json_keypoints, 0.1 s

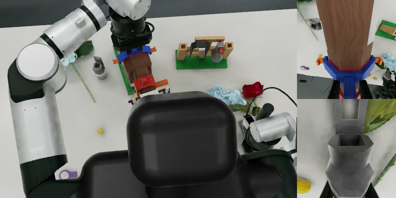R 91 -383 24, -23 -5 -97, 20 -98 0, 44. L 416 41 326, -17 -4 -99, 23 -97 0, 29. Camera 60 26 1192, 22 -2 -98, -8 -100 0
{"right": {"points": [117.8, -377.7, 141.2, 84.3, -352.0, 24.4, 96.8, -414.8, 24.5]}, "left": {"points": [436.2, 46.4, 444.0, 421.8, 17.6, 325.9, 410.6, 65.0, 325.7]}}

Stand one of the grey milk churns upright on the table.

{"right": {"points": [117.8, -377.5, 141.1, 88.6, -373.6, 24.4, 92.5, -393.2, 24.5]}, "left": {"points": [436.1, 46.6, 443.8, 422.0, 16.6, 325.7, 410.3, 66.2, 325.5]}}
